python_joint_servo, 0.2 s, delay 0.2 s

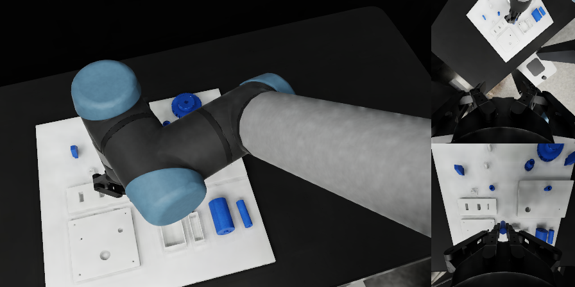R joints -163 -71 112 -131 -90 19, 475 31 75, 0 0 -100, -5 -100 0, 15. L joints -205 -117 116 -88 -89 18, 326 249 324, 1 1 -100, -69 -73 -2, 85. Camera 149 6 757, 48 -16 -86, -30 -95 1
right.servo_j([-2.851, -1.233, 1.953, -2.290, -1.572, 0.338])
right.gripper.move(0.015)
left.servo_j([-3.580, -2.050, 2.016, -1.537, -1.556, 0.320])
left.gripper.move(0.085)

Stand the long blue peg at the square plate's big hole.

right.servo_j([-2.672, -1.212, 1.958, -2.312, -1.571, 0.515])
right.gripper.move(0.000)
